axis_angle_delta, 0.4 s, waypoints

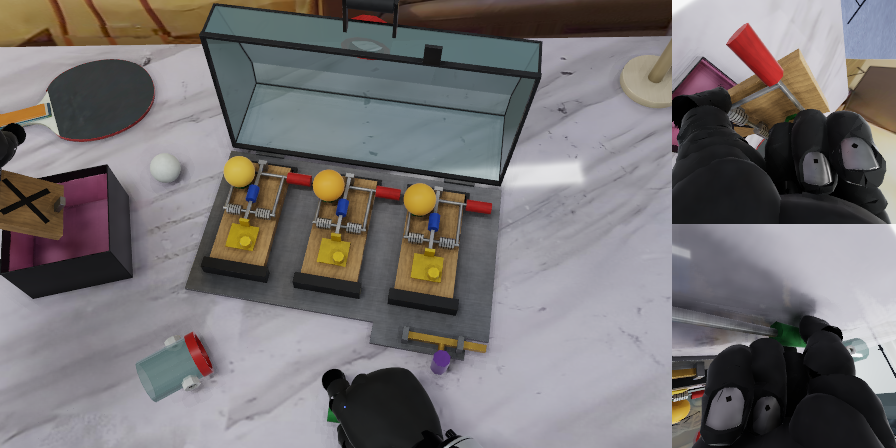R 293 16 12, 1 55 -84, -100 -2 -2, 15, tips -51 -116 189, -40 -138 195, -50 -116 104, -25 -109 113, -14 -107 107. L 491 409 169, -9 35 -93, 97 23 0, 61, tips -37 99 214, -22 169 218, -23 116 122, -2 109 119, 11 106 111. Camera 158 -5 698, 47 4 -88, 2 -100 -4

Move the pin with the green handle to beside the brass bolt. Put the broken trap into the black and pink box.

right position: 0.2 0.2 0.1; rotation: 0.58 -0.76 0.29 0.2; gripper: 3.6; thumb: 0.0 0.0 0.0; index: -0.1 -0.2 0.1; middle: 0.0 0.0 0.0; ring: 0.0 0.0 0.0
left position: 0.0 0.1 -1.0; rotation: 0.73 -0.15 0.66 1.4; gripper: 1.8; thumb: 0.0 0.0 0.0; index: 0.0 0.0 0.0; little: 0.0 0.0 0.0
